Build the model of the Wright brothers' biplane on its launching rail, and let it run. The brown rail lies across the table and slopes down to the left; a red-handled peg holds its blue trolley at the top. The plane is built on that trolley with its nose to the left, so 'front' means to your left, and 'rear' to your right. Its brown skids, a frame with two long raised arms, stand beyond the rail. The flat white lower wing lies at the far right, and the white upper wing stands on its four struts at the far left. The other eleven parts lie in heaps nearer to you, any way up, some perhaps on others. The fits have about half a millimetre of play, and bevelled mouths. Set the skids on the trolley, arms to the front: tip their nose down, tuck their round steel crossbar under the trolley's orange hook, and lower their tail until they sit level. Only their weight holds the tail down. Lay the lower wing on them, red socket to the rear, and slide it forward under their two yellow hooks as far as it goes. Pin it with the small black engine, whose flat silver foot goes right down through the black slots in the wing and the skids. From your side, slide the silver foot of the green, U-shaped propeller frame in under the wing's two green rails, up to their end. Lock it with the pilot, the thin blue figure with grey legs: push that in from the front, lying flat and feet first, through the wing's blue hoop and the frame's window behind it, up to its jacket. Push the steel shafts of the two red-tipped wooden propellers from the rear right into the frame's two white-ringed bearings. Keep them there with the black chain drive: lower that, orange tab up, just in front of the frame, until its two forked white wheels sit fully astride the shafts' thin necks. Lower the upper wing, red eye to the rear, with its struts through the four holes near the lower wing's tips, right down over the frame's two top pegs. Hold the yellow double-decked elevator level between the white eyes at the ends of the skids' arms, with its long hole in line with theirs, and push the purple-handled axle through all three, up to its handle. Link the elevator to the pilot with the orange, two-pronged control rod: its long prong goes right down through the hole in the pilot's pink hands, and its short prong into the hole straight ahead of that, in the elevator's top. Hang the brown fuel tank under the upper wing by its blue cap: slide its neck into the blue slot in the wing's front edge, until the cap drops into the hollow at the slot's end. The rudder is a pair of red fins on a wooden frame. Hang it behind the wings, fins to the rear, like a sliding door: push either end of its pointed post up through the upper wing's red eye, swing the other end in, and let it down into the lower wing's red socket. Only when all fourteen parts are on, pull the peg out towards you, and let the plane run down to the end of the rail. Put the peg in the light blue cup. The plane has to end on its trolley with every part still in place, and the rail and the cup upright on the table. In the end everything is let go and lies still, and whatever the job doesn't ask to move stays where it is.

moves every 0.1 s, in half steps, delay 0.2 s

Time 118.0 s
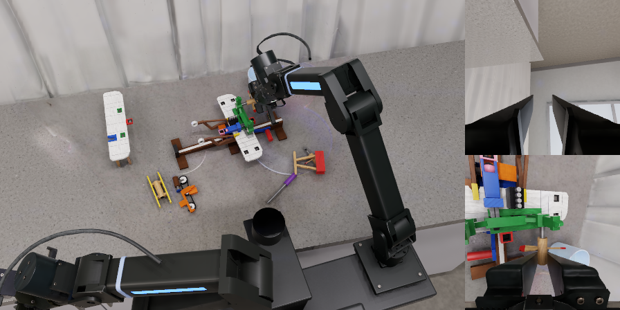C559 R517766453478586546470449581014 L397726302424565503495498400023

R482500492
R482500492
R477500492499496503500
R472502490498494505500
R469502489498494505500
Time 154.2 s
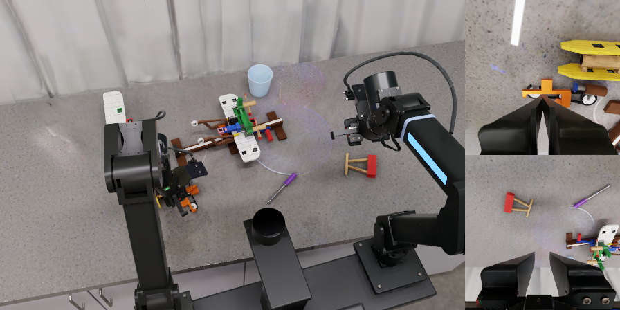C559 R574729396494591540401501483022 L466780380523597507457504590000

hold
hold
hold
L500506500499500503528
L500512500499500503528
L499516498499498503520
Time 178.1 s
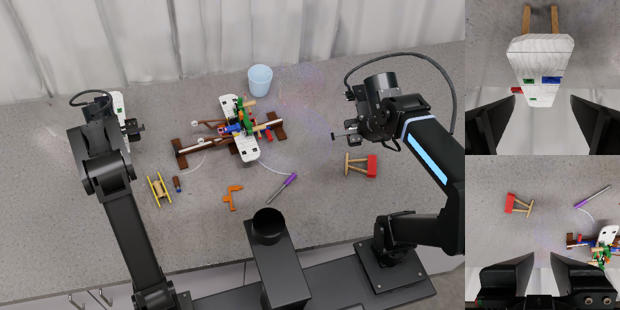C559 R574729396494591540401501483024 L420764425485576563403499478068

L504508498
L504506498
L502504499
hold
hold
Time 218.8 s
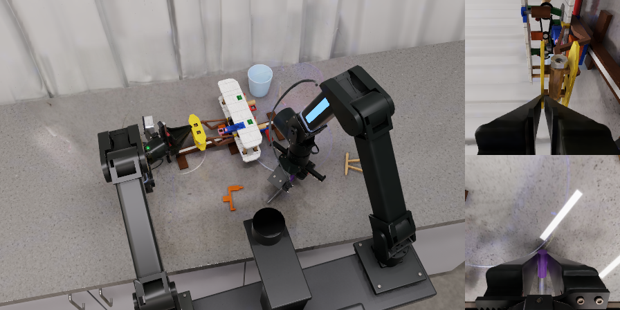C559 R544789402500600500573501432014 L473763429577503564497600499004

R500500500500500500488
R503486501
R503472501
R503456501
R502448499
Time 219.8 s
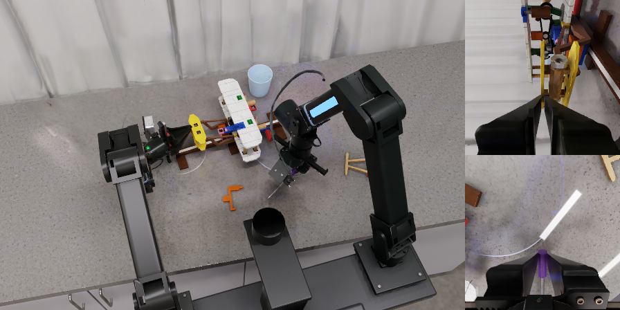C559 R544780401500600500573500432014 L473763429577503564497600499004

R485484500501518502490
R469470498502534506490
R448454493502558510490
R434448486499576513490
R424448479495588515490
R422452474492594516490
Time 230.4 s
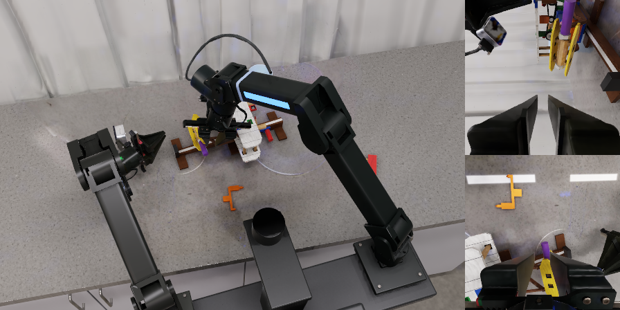C559 R488757406479598494402479502022 L450754418568505573494600499013

R523518478491588484500 L394418468504456524500
R520520481494588485500 L395422455501454528500
R522522480494588485500 L396428446498450531500
R526526479497588486500 L399436429493448535500
R526528479498590486500 L404442418489448537500
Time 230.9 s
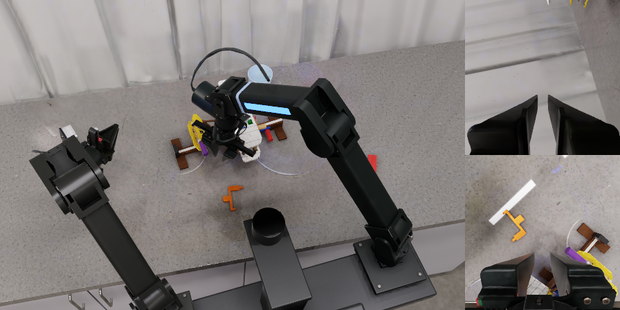C559 R492762400488599495419493558022 L427736410539513591477597496013

R525534481501588487500 L411456405484448539500
R527538482503586486500 L419466393477448540500
R524550486504572488500 L432478381471450540500
R520558490505560491500 L439486374467450540500
R513560495504536494500 L452498366459454538500
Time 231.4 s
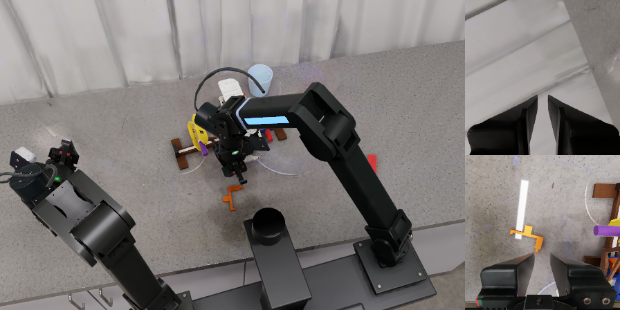C559 R498770394496600498471501596022 L405723388492529595457585471013

R506554500503516497500 L461504363454456536500
R502530506504506498500 L475512359450460531500
R503512503 L484516355447462528500
R505502502 L496520354443464525500
R507502501 L505520353442466522500
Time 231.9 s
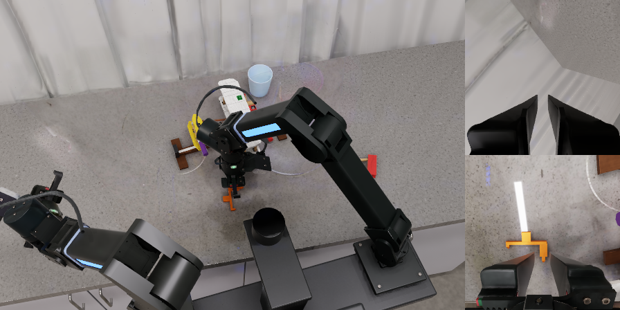C559 R499781392498600500491500600022 L395722356449549571454555430013

R509502501 L514518365441472515500
R509500501 L520516375444476510500
R506500500 L525512397453482506500
L523508415460484503500
L515502453477492501500
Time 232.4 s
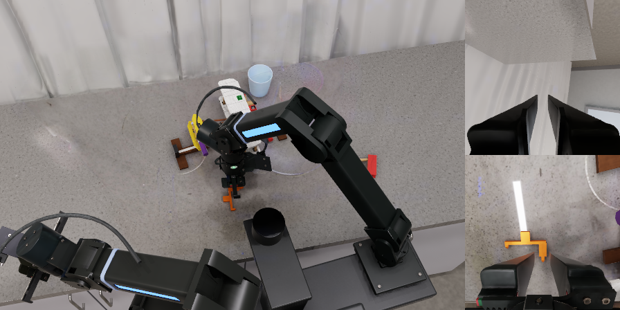C559 R500781393499600501492499600022 L398726322428564527471508405013

L507500480490496502500
L501496497
L498494501
L498492501
L498492501
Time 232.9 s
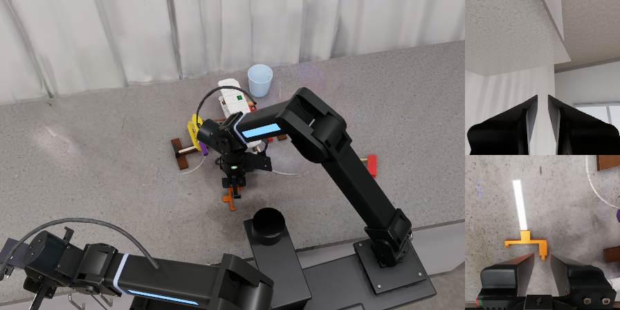C559 R500781392500600500492499600022 L400727316427566518475498403013

L498494501
hold
hold
hold
hold
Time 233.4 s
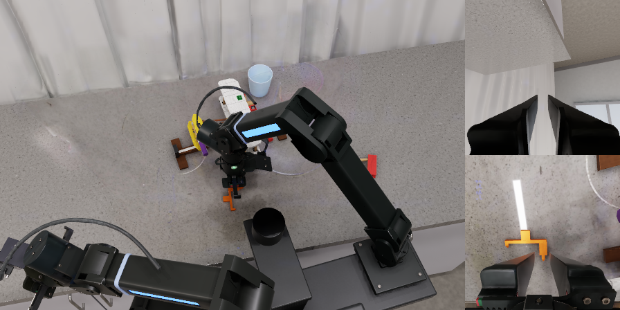C559 R500781392500600501492499600022 L399726316426565518475498403013

hold
R503512501
R503524503498498501500
R502534504
R500538500
R497532499
R497528499
R496518500
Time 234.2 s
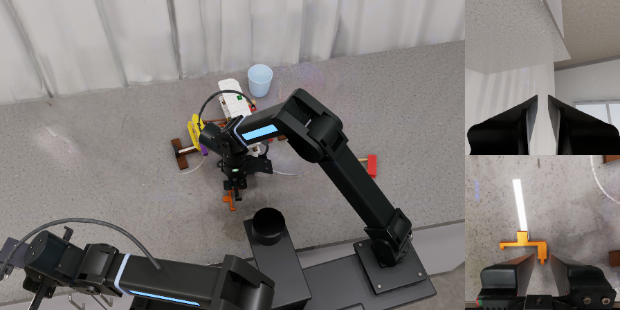C559 R501787393500600500492500600022 L399726316426565518475498403013

R497510497
R497506499
R497504499
R497504497498498501478
R497504497498498501478
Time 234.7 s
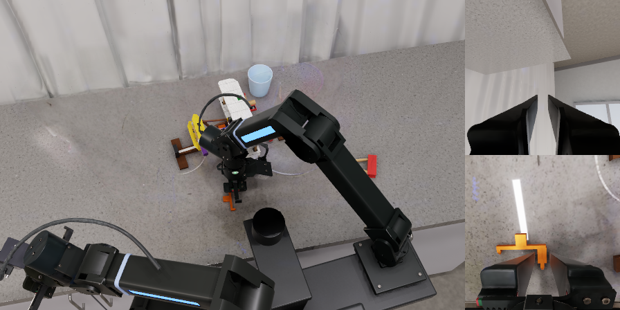C559 R501789393500600500492500600022 L399726316426565518475498403013

R497504499500500500488
R499504498500500500488
R499504498500500500488
R497490499
R497476499
R499456498
R500440500
R501456502
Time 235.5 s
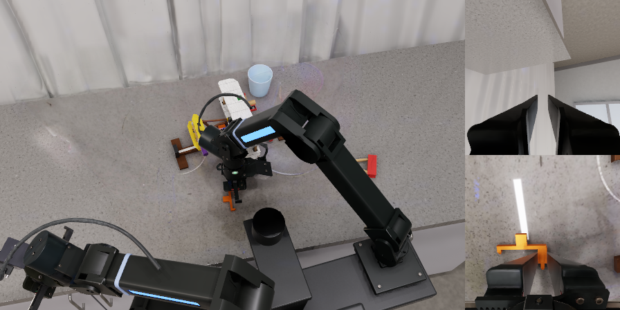C559 R501787393500600500491500600013 L399726316426565518475498403013

R502480499
R502492499
R502494499
R502494499
R500492500
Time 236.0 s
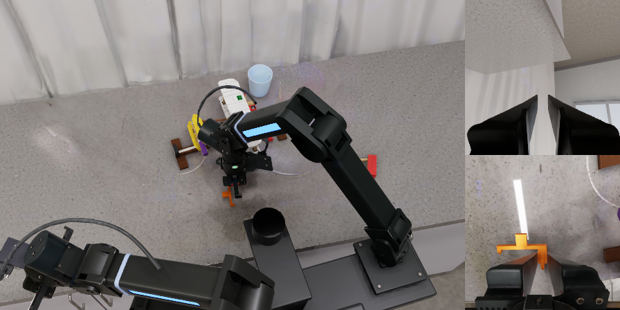C559 R501782393500600500491500600013 L399726316426565518475498403013

R500494500
R500496500
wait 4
R499474492498496505490 L504498526500510494500
R498450484495492509490 L509494553500518485500
R497412482494490518490 L517486588500526478508
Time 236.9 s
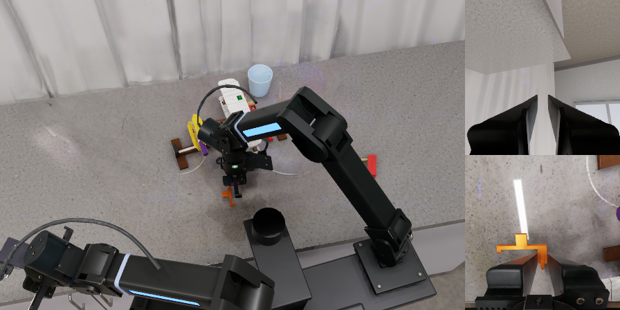C559 R501780392499600500491500600013 L400726317427566519473498404013

R502392484495490524490 L525484609498532473508
R506382515503498529490 L532484621495534472514
R509382544511508532490 L538486625490534471510
R511400580518520534490 L545490626489532474513
R508414603521528535490 L548492623486530477509
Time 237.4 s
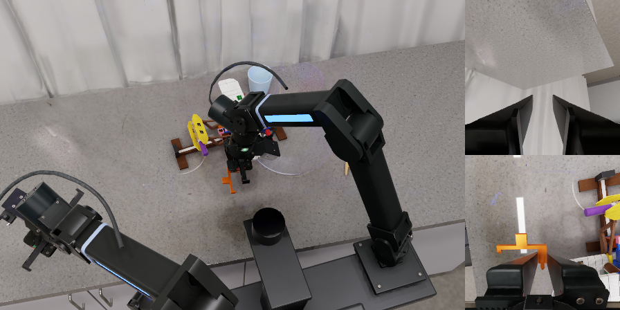C559 R501756392482598500488498599013 L404723341447578534449503414026

R507434623521532535490 L556500620485528480512
R506440630519534535490 L559504616484526483508
R506444636518534538490 L567510611485526485511
R508450640517532541490 L571514609484524487507
R509458628511522543490 L579522604485522489506
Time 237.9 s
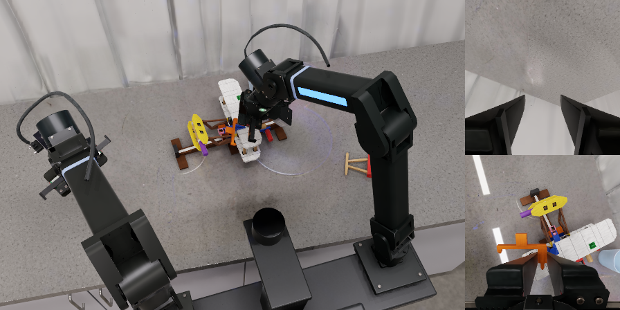C559 R505738418461589522515482597013 L417721373471588537429505430045

R510460619510514546490 L582528600484522492500
R502464590506502545490 L587534592484520493500
R498466568504494542490 L592540588485520495500
R490478534502492527490 L595546580486520497500
R491486515503494514490 L598552575486518497500
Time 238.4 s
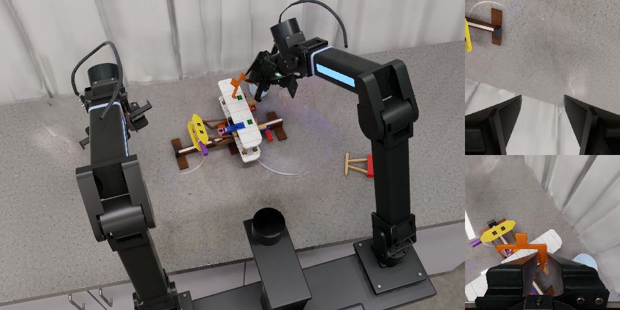C559 R509730445439572534535485593013 L437727399485593532416505446052

R491492504503498507490 L600558565487518499500
R491494504504498505490 L602564560487516499500
R493494505 L600570550487516501500
R493494505 L596576545488514503500
R495496504 L578576533490512502500
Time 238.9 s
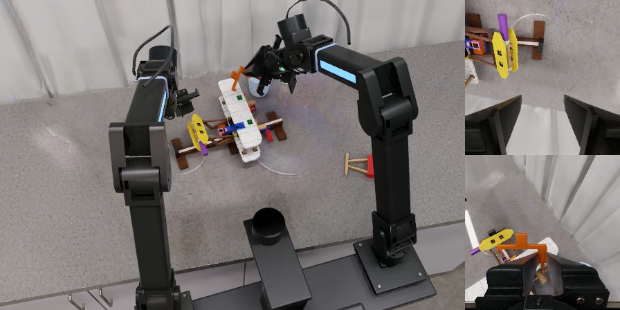C559 R508729448433567533534487593013 L462739417492596526408503461052

R497498503 L562574524492508501500
L529566518494504502500
L504560516
L494538507
L494518502
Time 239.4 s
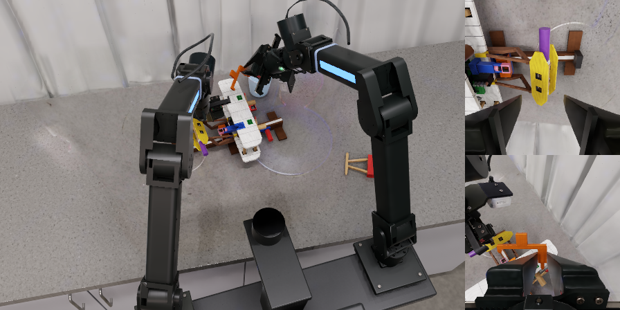C559 R508728448432565534534487593013 L478756425494597522405501469052

L496508500
L495508498
L494510496
L496510495
L496508495
L498506496
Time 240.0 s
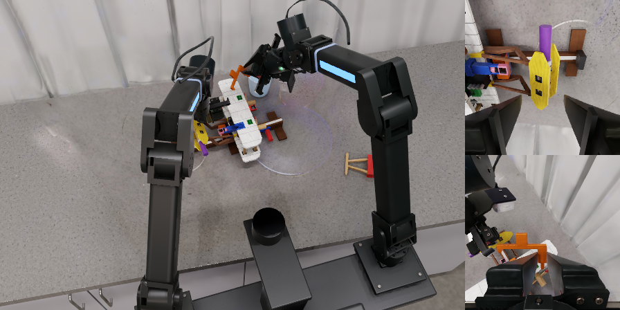C559 R508728448432565534534487593013 L478758426493597523405501469052

hold
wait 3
L498506501
L499512503
L500514504
L500516504
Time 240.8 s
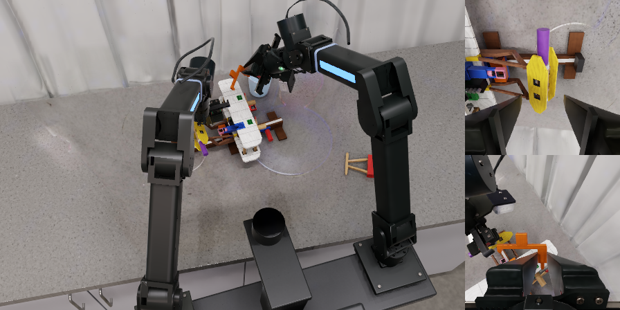C559 R508728448432565534534487593013 L477759425493597521405499469052

L499514507
L498514505
L500516504
L500514506
L500516504
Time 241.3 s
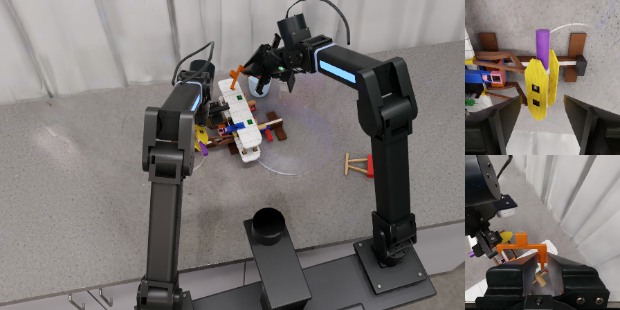C559 R508728448432565534534487593014 L477763426492598521405499468052

L500514504
L499514507
L498514505
L500508504
L502502504
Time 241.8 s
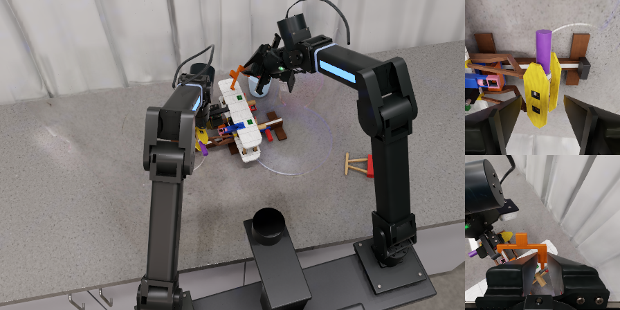C559 R508728448432565534534487593014 L477766426492598521405499468052

L501502502502502499495
L501500502502502499495
L501502502500502500494
L500500500500500500494
L500500500500500500494
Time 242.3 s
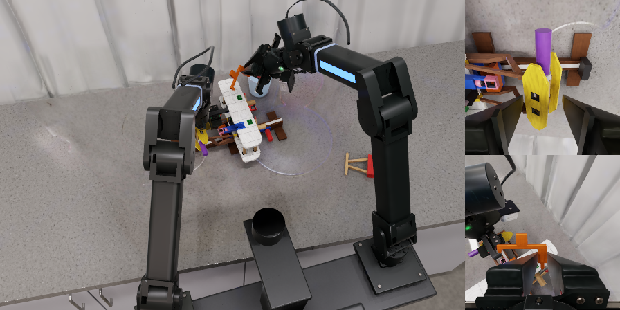C559 R508728448432565534534487593014 L477767427492597521405500469047

hold
hold
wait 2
L502500499500500500495
L500500500500500500495
L499500498500500500494
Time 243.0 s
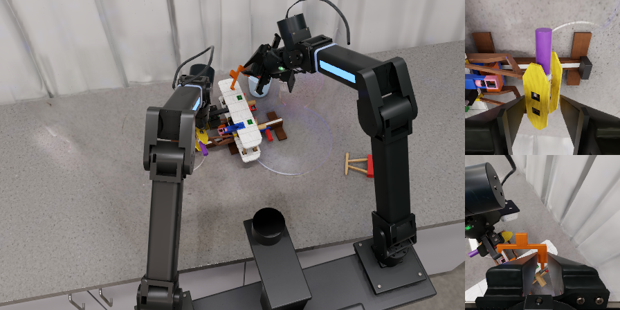C559 R508728448432565534534487593014 L477767427493597521405500469041

L497500499498500501494
L497500497498500501494
L495500498
L495502498
L495500498
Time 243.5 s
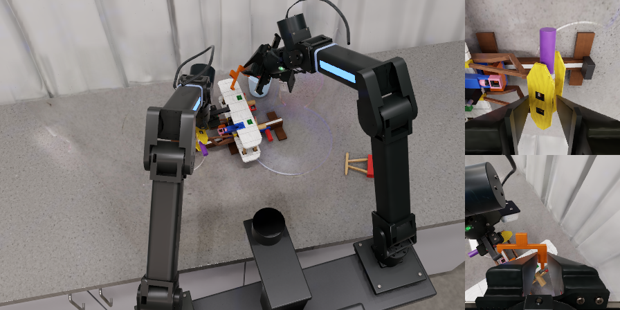C559 R508728448432565534534487593014 L478767427494597522405501469032

L495502498
L495502498
L496500500
L496500500
L496500500
L496502500
L496502500
L496502500
L496500500
L496500500
L496500500
L496500500
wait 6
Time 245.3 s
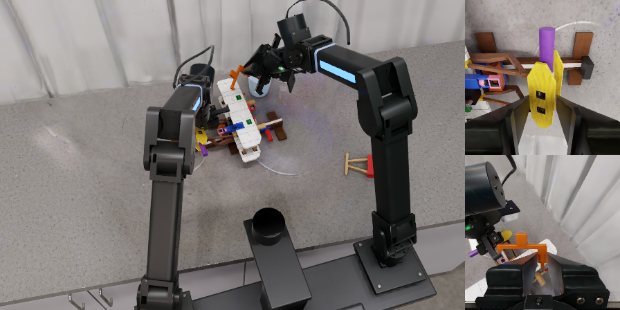C559 R508728448432565534534487593014 L477767427493597521405500469032

L504500500
L512500502
L520500501502502495500
L520500501502502495500
L516500502
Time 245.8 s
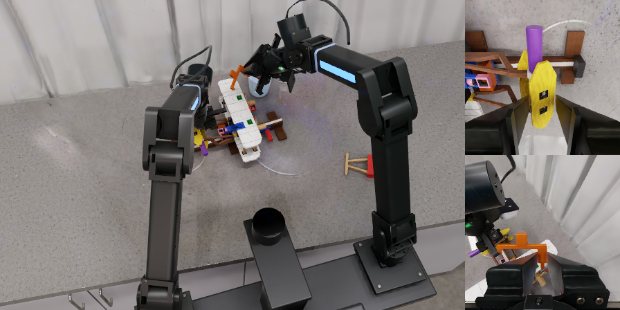C559 R508728448432565534534487593014 L475767427490597521405497468031

L512496504
L509496505
L509496505
L506496504
L506496504
L506496504
L505494502
L505492502
L505490502
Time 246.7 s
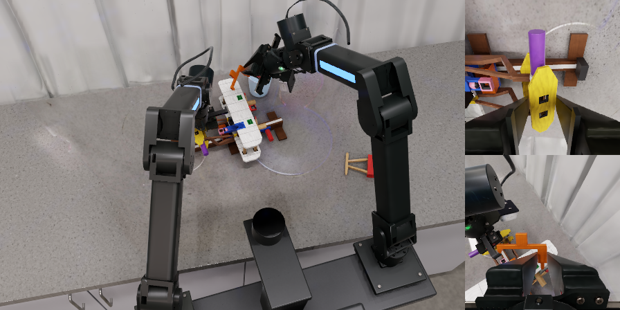C559 R508728448432565534534487593014 L476768426491597521405498469031

L503490501
L500494500
L495496498
L490498496
L488498496
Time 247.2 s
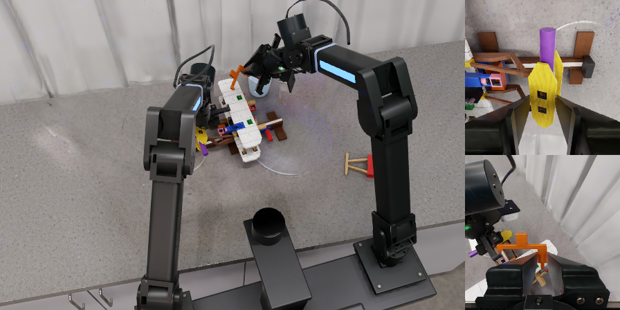C559 R508728448432565534534487593014 L478766427494597522405501470031

L488498496
L488500496
L488500496
L490500497
L493500499
L493500499
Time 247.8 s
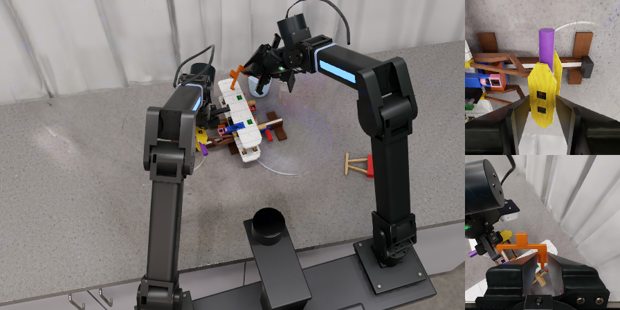C559 R508728448432565534534487593014 L478766427493597522405500470031

L496500500
L496502500
L496502500
L496502500
L496502500
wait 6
L497496499
L497490499
L497490499
L499494498
L504496500
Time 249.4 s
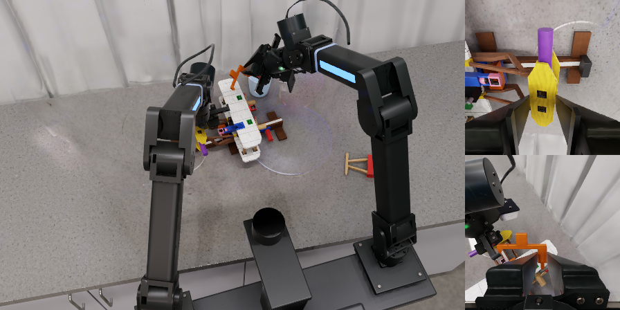C559 R508728448432565534534487593014 L477765427492597521405499469031

L516496502500504494500
L522496502501504491500
L522498502501504491500
L520500501501504493500
L513500501
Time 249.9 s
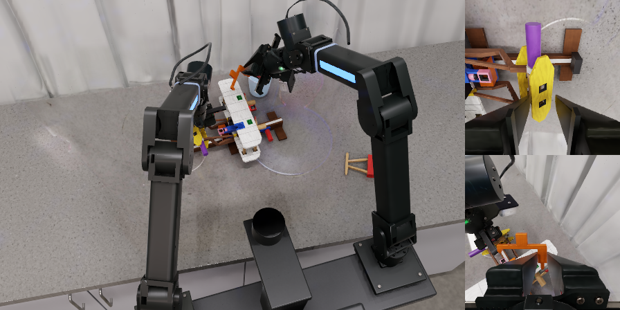C559 R508728448432565534534487593014 L475765427490597521405497468031

L506498500
L503496501
hold
hold
hold
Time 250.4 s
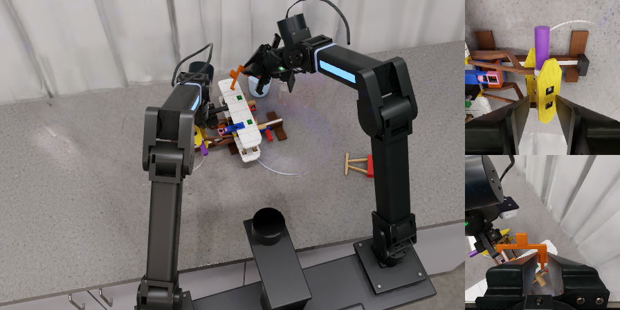C559 R508728448432565534534487593014 L477765427493597521405500469031

L498500501502502495522
L498502501502502488522
L497502503506502482513
L494504502507502480500
L497502503508502477500
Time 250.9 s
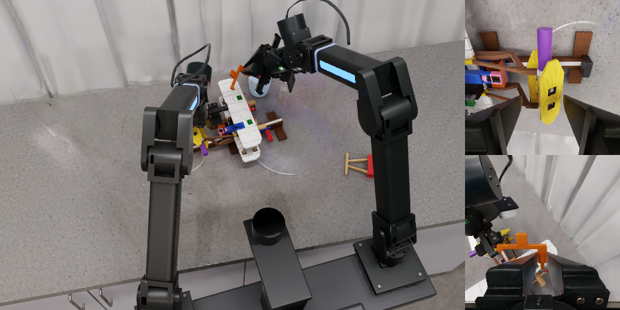C559 R508728448432565534534487593014 L477765427498597523405505470051

L502502504508502477500
L502502504508502477500
L502504504508502477500
L501502502510502477500
L501502502510502477500
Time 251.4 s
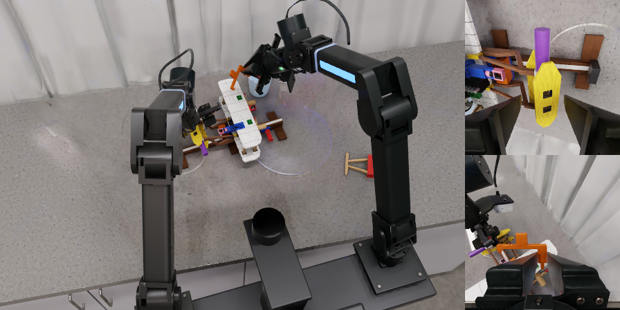C559 R508728448432565534534487593014 L476766427515595528407523470052

L502500506510502477500
L502500506510502477500
L502502504508502477500
L502502504508502477500
L503500503507502484479
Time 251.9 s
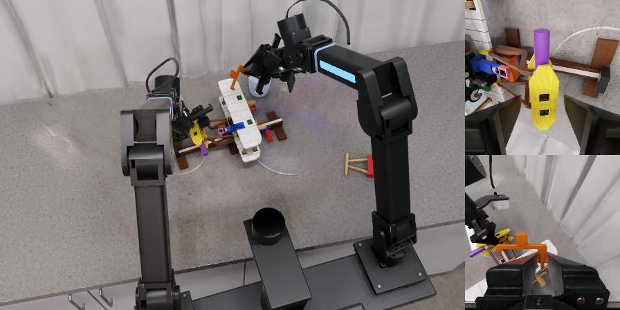C559 R508728448432565534534487593014 L476767427533588534414543472052

L503500501503502492479
L503502501501500497487
hold
hold
hold
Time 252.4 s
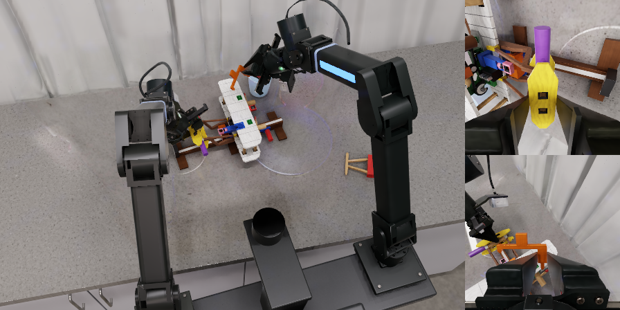C559 R508728448432565534534487593014 L476767427539585536417549474032

hold
L502502499497500508500
L502502499492500518500
L502502499491500525500
L499504498492500527500
L496508495490498528500
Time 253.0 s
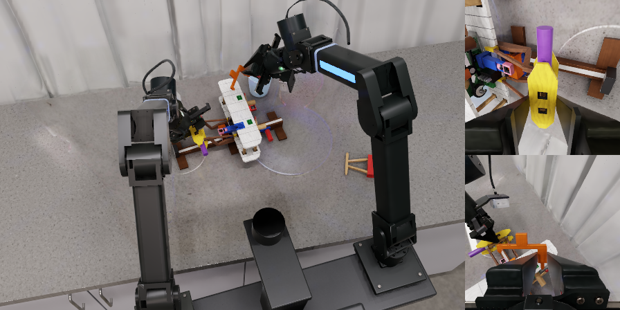C559 R508728448432565534534487593014 L477766427534587535414544473031

L494506496491498530500
L495506498490498528500
L495506498488498529500
L491506495488498529500
L493506492488498529500
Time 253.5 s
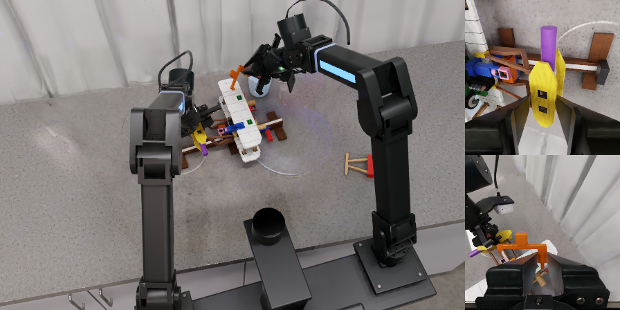C559 R508728448432565534534487593014 L478766428513595529407522472031

L491506495490496528500
L491506495490496528500
L491504495493498520500
L491504495496498510500
L492504497
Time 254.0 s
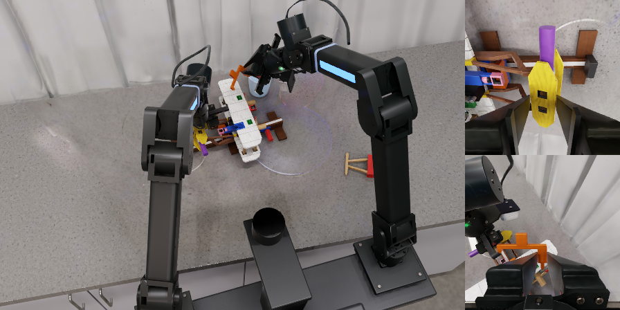C559 R508728448432565534534487593014 L478766427496597523404503471031

L491504499
L491504499
L491504499
L493502499
L496500500
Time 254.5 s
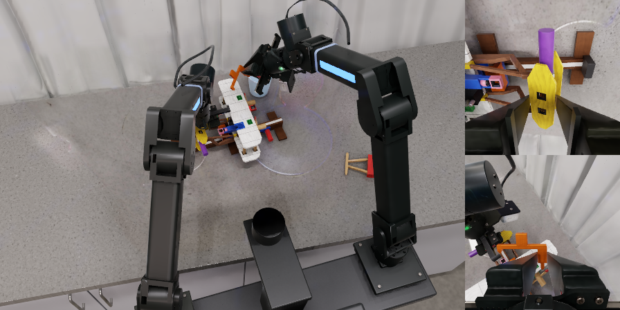C559 R508728448432565534534487593014 L478767427494597522404501471031

L496500500
L496500500
L496502500
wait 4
L496500500501500497500
L496500500502500495500
L496500500505500485500
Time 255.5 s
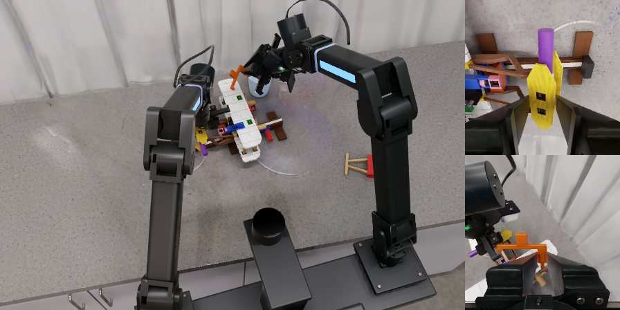C559 R508728448432565534534487593014 L478767427494597522404500471031

L496496500507500480500
L498494501507500475500
L498494501508502477500
L498494501508502477500
L498492501508502477500
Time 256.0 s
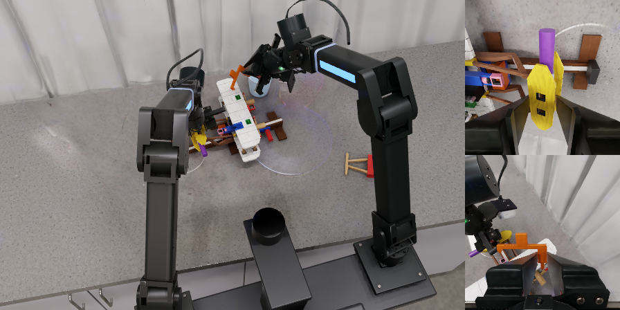C559 R508728448432565534534487593014 L477768427506597525406514470031

L499492503510502477500
L499492503510502477500
L501492502507502484500
L501492502504502494500
L502492504
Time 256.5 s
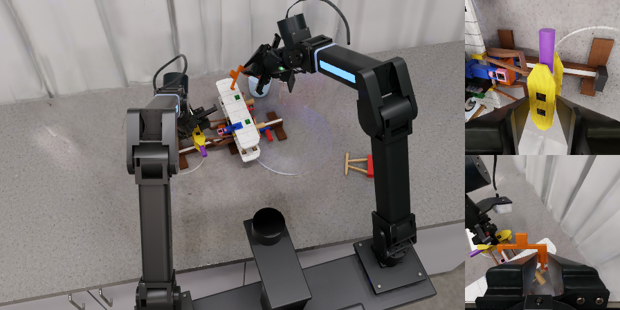C559 R508728448432565534534487593014 L477768427523593530410532471031

L503492503
L503492501
L501492502
L501494502
L503496501
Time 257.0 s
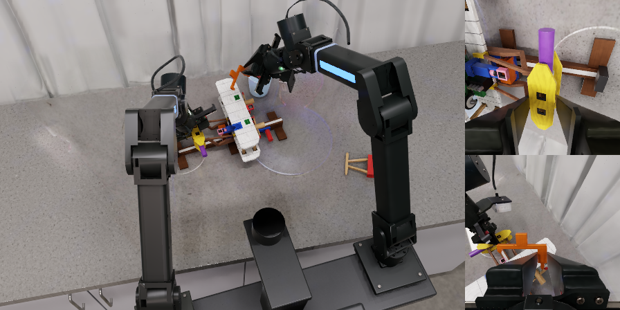C559 R508728448432565534534487593014 L477767427524592531410533471031

hold
hold
hold
hold
hold
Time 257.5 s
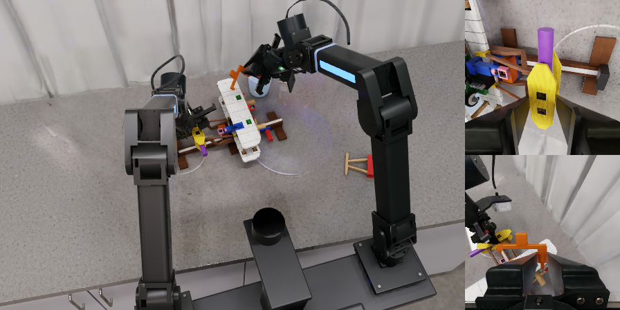C559 R508728448432565534534487593014 L477767427525592531410534472031

L500500500500500500524
L500500500500500500524
L502500499499500498513
L509498501
L509498501
L506498500
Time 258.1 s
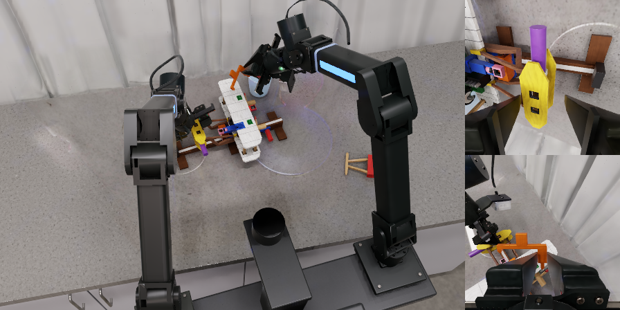C559 R508728448432565534534487593014 L476767427523592532410532471054

L504498500
hold
hold
hold
hold
